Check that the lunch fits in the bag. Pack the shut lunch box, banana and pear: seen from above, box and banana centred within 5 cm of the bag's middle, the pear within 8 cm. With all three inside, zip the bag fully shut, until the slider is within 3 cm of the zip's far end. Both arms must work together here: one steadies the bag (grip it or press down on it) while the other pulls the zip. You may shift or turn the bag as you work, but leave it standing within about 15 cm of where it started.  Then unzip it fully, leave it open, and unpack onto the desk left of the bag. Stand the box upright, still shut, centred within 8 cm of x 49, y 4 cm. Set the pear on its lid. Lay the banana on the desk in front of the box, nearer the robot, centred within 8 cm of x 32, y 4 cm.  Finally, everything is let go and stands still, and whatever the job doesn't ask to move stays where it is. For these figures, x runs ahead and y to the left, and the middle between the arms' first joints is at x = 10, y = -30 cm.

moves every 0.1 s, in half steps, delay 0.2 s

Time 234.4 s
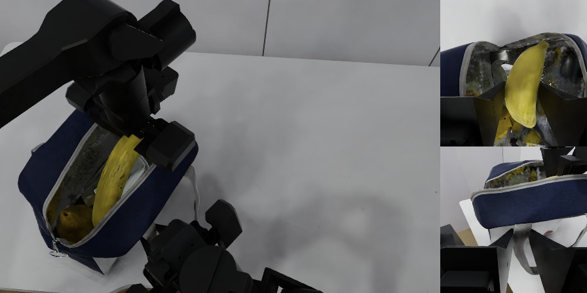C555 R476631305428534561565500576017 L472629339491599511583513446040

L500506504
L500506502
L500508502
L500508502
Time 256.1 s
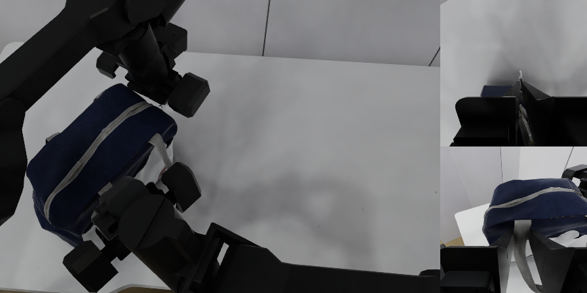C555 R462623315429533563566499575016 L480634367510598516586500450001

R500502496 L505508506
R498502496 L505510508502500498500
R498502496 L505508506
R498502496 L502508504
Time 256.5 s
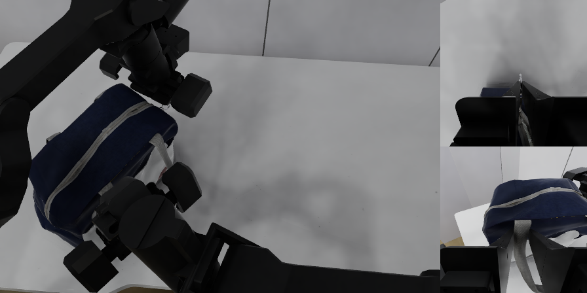C555 R462623315429533563566499575016 L481636368510598516586500450001

R498502496 L502510502498500500500
R498502496 L502512502
R500504496 L502512504
R500504496 L502512502496500500500
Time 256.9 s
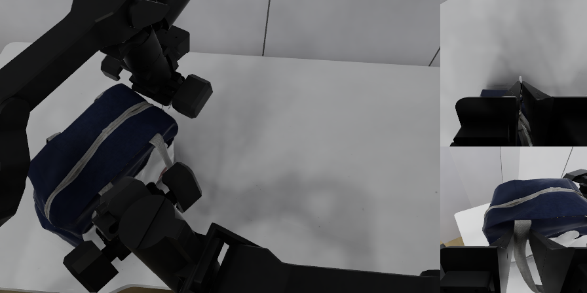C555 R462623315429533563566499575016 L481637369511598517586499450001

R498502496 L502512502
R498504496 L502512502
R498502496 L500512502498500502500
L502514502
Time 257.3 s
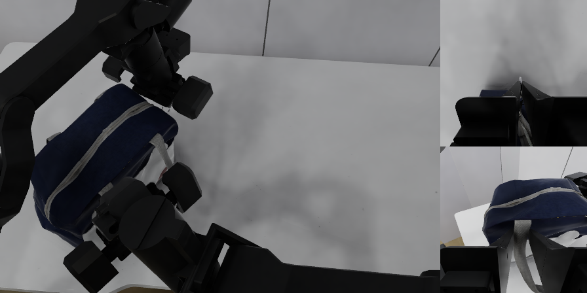C555 R462623315429533563566499575016 L481639369510598515586499450001

R498502496 L502512502
R498504496 L502512500
R498502496 L502514500496500500500
R498502496 L502514500
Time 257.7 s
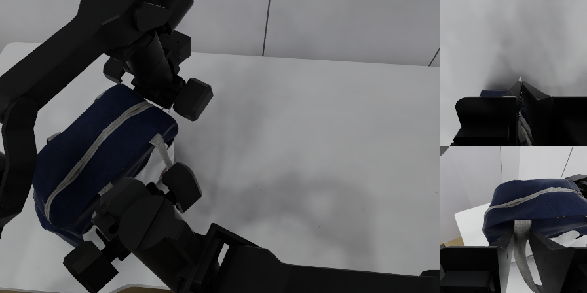C555 R462623315429533563566499575016 L481640369509598515586500450001

R498502496 L502514500
R500504496 L502510500
R500504496 L502514500496500502500
R498502496 L502514498
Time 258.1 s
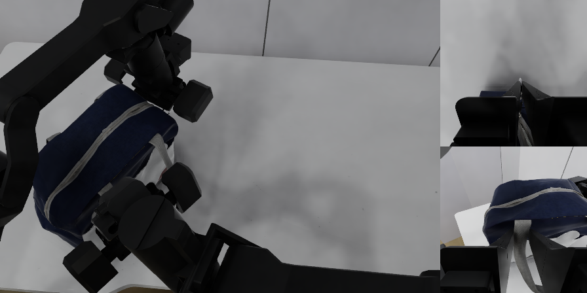C555 R462623315429533563566499575016 L481641369509599514586499450001

L502516498
L502514498496500500500
R500504498 L502512498
R500504498 L502510500
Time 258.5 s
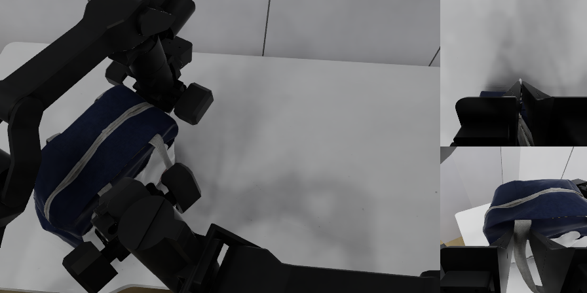C555 R462623315429533562566499575016 L481643369508599513586500450001

R500504498 L502512500
L502514498496500502500
L502516498
L502514496
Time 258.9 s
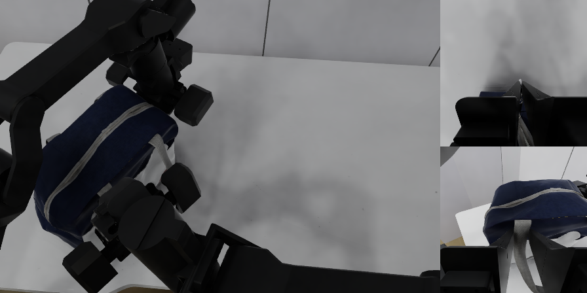C555 R462623315429533562566499575016 L481644369507599512586499450001

L502512498
L502514496496500500500
L502514496
L502514496494500501500
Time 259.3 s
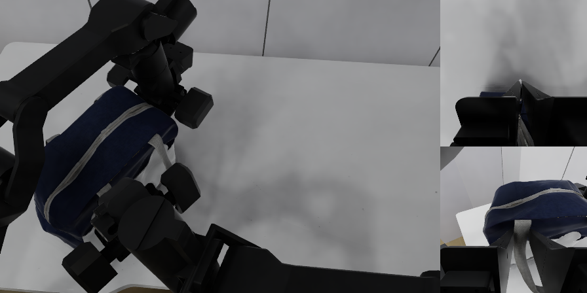C555 R462623315429533562566500575016 L481646369506599511586500450001

L500514496
L502514496
L502512496496500502500
L502514496
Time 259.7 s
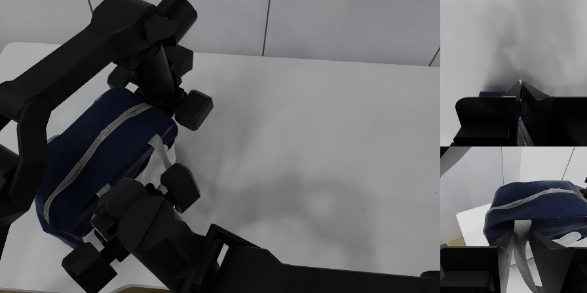C555 R462623315429533562565500576016 L480648368506599509586499450001

L502512496
L502510498
L502510498
L502508498
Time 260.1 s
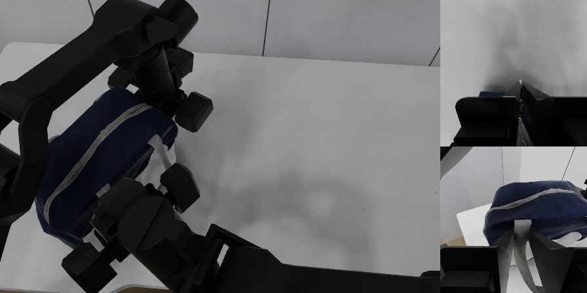C555 R462623315429533562565500576016 L480648368505600508586500450001

L502508498
L502508498
L502508498
L502508498
L502508498
L502508498
L502508498
L502492500500500500500
R500506500 L504474502504500498500
R500504500 L504452502509500493500
R502506500 L504434502513498491500
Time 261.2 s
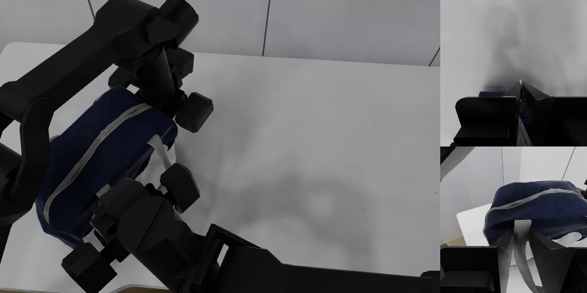C555 R462623315428533562565500576016 L481648368505600508586500450001

R502506502 L500430496513498491500
R502506502 L497430494515500490500
R502508502 L491432487513500492500
R502508500 L486434481510500495500
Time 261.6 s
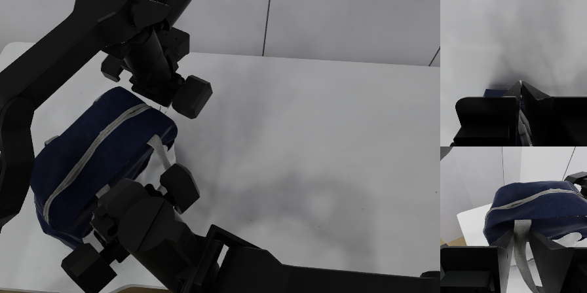C555 R462623314428532562565500576016 L481636368511598516587499450001

R502506500 L481440474
R502506500 L474442469
R502508502 L472450461502498500500
R502508502 L469454457
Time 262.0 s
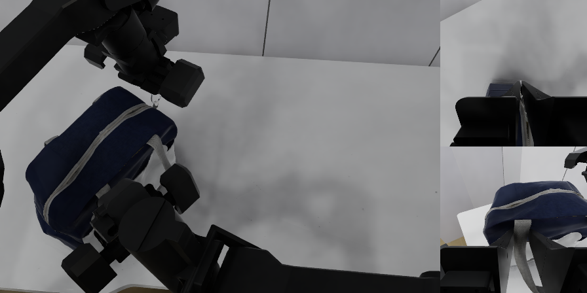C555 R462623314428532562565500576016 L479623364514597521587498450001

R502508502 L466464451504498498500
R502508502 L462470448506498497500
R502508502 L462478444506498497500
R504510504 L462478444506498497500
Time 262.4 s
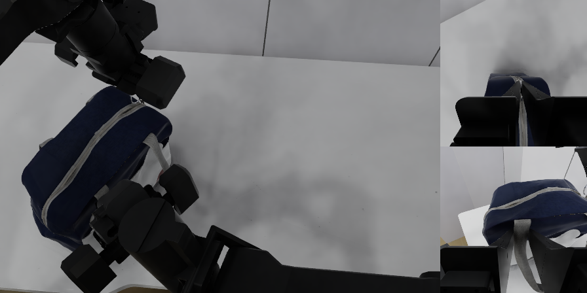C555 R461623314427532561564500577016 L473614355515596523587498450001

R506508503 L459488442506498497500
R506510503 L459494442508498495500
R506510501 L459498442510498495500
R506508501 L461498442510498495500
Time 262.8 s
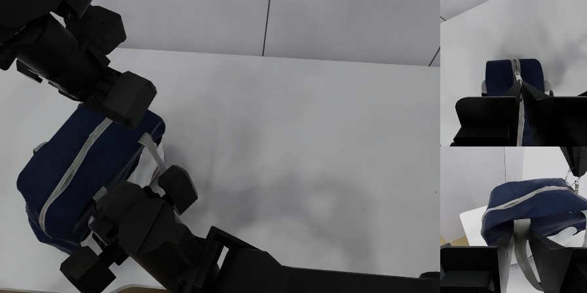C555 R461623313427532560564500577016 L465610344518594528587498451001

R506508503 L461500442510498495500
R506508503 L459502442510498495500
R506508501 L459510442511498495500
R506508501 L461512442513496494500
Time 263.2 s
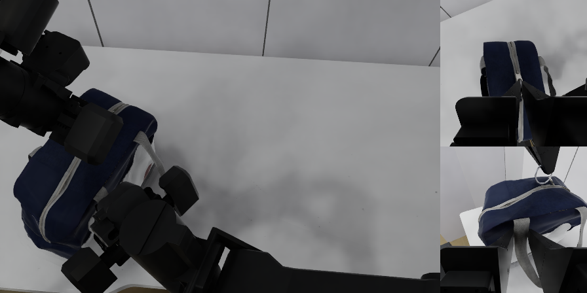C555 R461623313427532560564500577016 L458609332522591534587497451001

R508508503 L462516444513496494500
R510508503 L460516446513496494500
R512508503 L458524448513496494500
R512506501 L460530450515496494499
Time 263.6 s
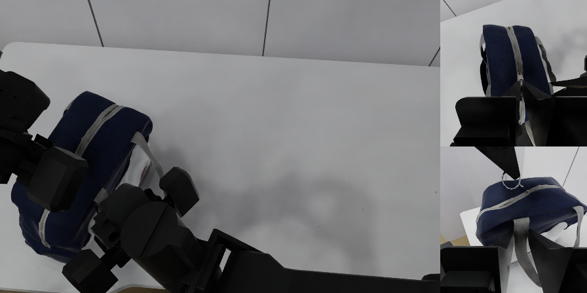C555 R462623313427532560563500577016 L451611320527587542587497452001

R512508501 L462540452515494494499
R512508499 L465544456513494494498
R514508498 L470552463511494495498
R516508498 L472556469511496495498
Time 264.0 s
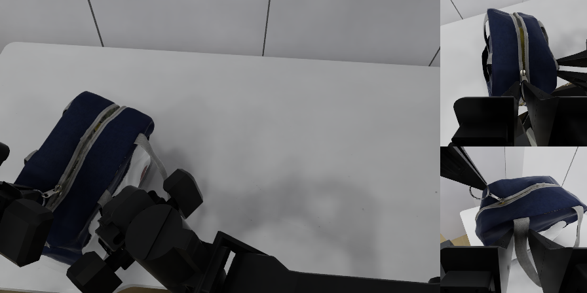C555 R463624312427532560563499577016 L444616310531579553588497453003

R515508494 L479566478512496497498
R515508492 L484570486512496497498
R515508490 L489572491510498497498
R515506490 L491570495508496495500
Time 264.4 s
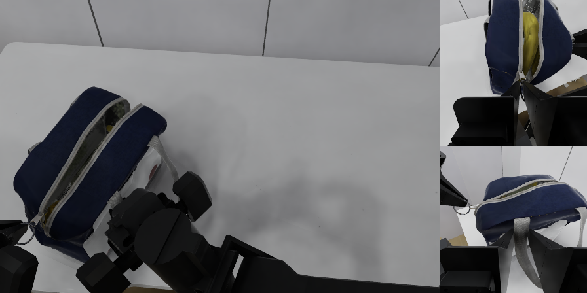C555 R466625312429533562565499576016 L439627304533572561589497455002

R515506490 L496566500508496497500
R515506492 L498568504506498499500
R511502491 L501562506504500498500
R507502491 L503554506
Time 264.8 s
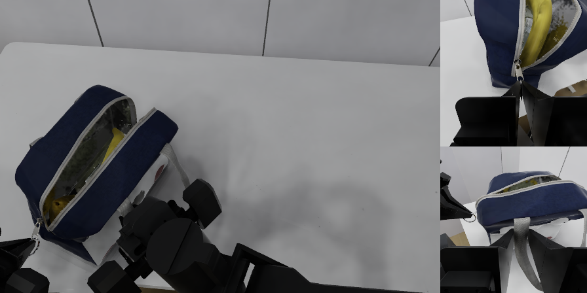C555 R470627310430534562566498575016 L437640304532567567591498458001

R505500493 L504536504
R504498496 L502524504
L502510502
R498496498 L502508500
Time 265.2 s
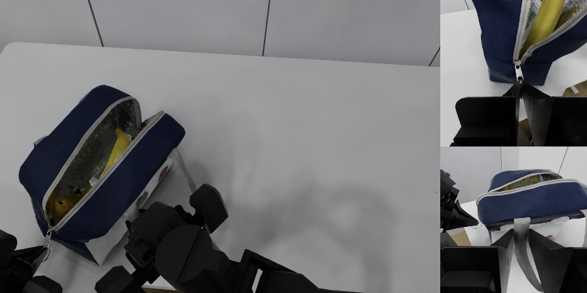C555 R471628309430534562566498575016 L438649306533566568591498458001

R498496498 L500506498
R498496498 L500504498
R498496498 L502504498
L502504498
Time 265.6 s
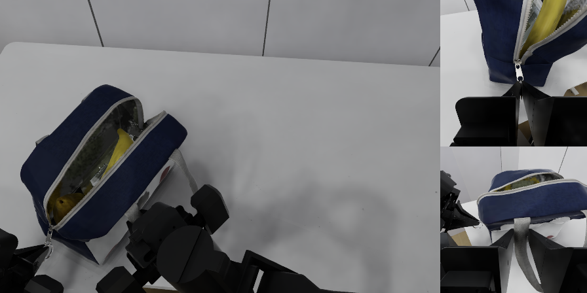C555 R472628309430534562566499575016 L438649306533565568591498458001

R498496498 L500504498
R498496498 L500504498
R498496498 L502504498
L500504498
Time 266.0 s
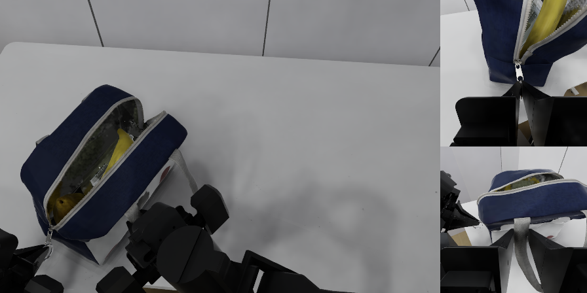C555 R472628309430534562566499575016 L438649306533565568591498458001

L500504498
L502504498
L500504498
L500504498
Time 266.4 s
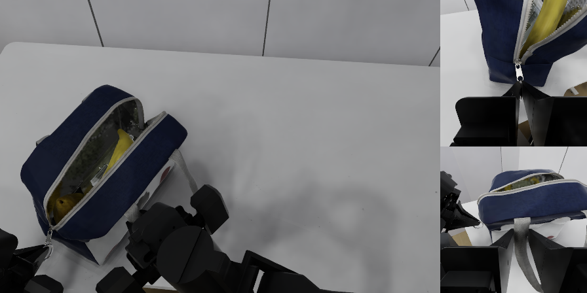C555 R472628309429534562566499575016 L438649306533565568591498458001

L502504498
L502504498
L500504498
hold
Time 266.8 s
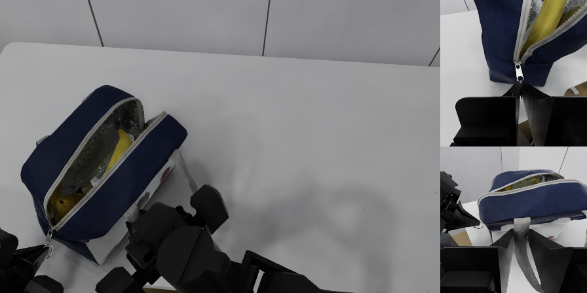C555 R472627309429534562566499575016 L438649306533566568591498458001

L500504498
L502504498
L502504498
hold
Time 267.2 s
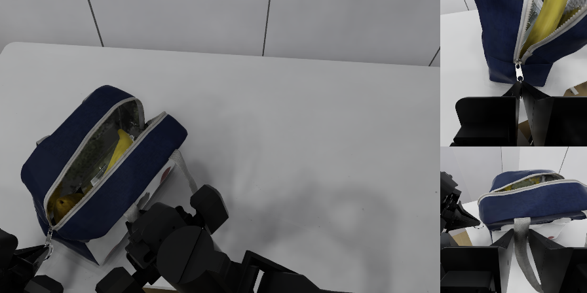C555 R471627309429534562566499575016 L438649306533566568591498458001

L500504498
hold
hold
hold
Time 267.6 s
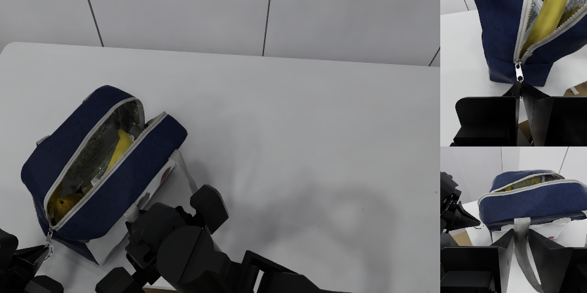C555 R471627309429534562566499576016 L438649306533566568591498458001

hold
L500502500500500500530
L500502500500500500530
L500502500500500500523
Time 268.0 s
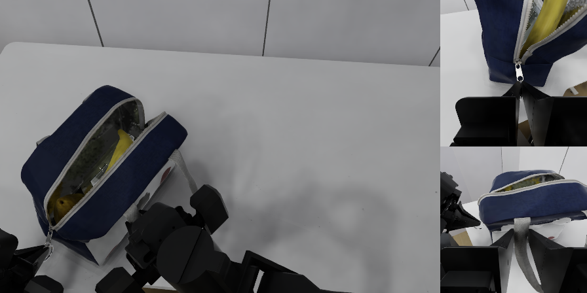C555 R471627309429534562565499576016 L438649306533566568591498458004

hold
R502502504
hold
hold
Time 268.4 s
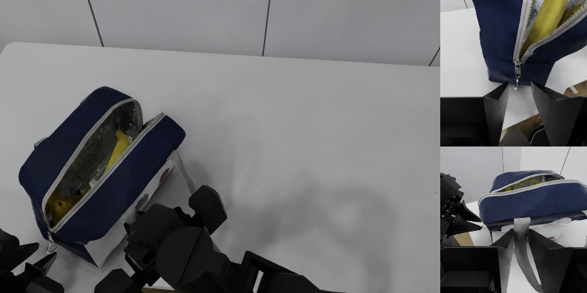C555 R471627308428534561565499576016 L438650306533566567591498458031

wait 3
L495496492
L492492485498498502500
L490478479496500502500
L488464479494500503500
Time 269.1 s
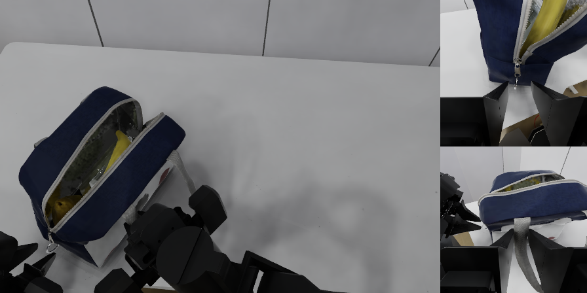C555 R471627308428534561565499576016 L438650305533566567590498457031

R502500500 L497438490492502503500
R506498501 L508422501489504505500
R514494502 L513412507490506505500
R521492506500498500490 L513414507490506505500
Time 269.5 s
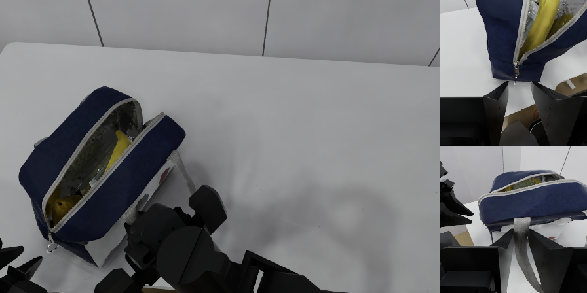C555 R471627308428534561565499576016 L436641302532570564590498457031

R523490506 L507414509489502505500
R525494507500498500490 L505410511489500505500
R527498507 L500408516489496505500
R529502507502498500490 L498408518489494505500
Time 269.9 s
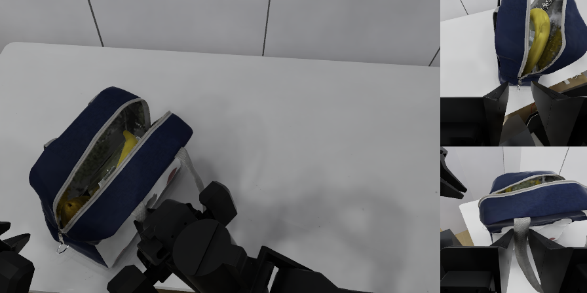C555 R475626309428534560564500577016 L438623303531576557589498455031

R531508505502496500490 L509420523489496507520
R533510506 L521432526489500507520
R535514506 L546456531490508505509
R533514506500498500490 L564474533490514505500
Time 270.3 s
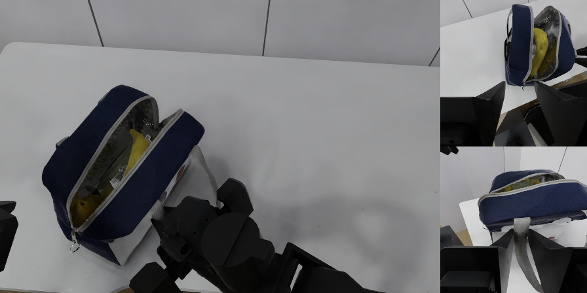C555 R481627310426534558562500579016 L439607307526582552590499456047

R531514507 L581488537491520507500
R531516507500498500490 L587492539492522505500
R529516505 L589494536492522505500
R525518505500498500490 L585494537492522505500
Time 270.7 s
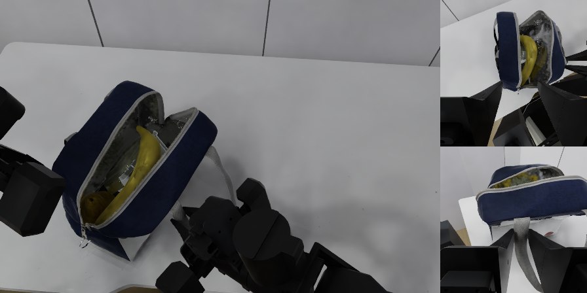C555 R487630311425534557560500580016 L453603314527587542585499447050

R523518506 L574494532492520505500
R521518504 L561496527494516505500
R519516504500498500490 L540498518496510502500
R515512504 L527498511498508500500
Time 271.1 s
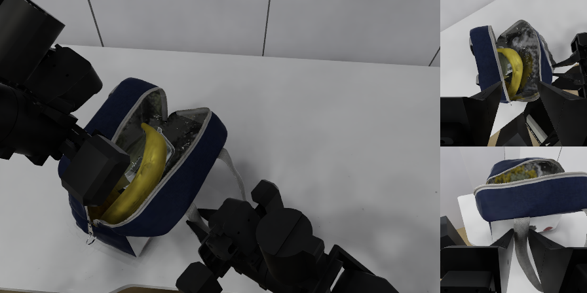C555 R492633312424534556559500580016 L469602320529590533577499436050

R510506503 L513498505
R506504501 L504500504
R504504502
R502504502
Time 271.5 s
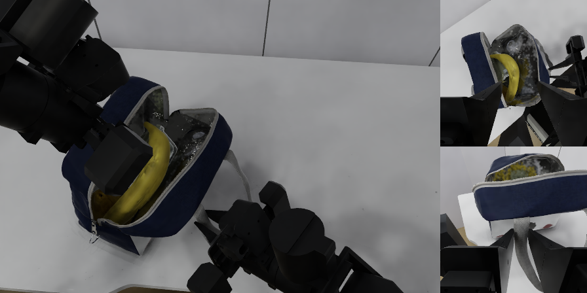C555 R495635312423534555558500581016 L474602322530590531574498433050

R502502502
R502504500
R502504500
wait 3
L509502507498486500507
L517506512496476500507
L529510523494458499500
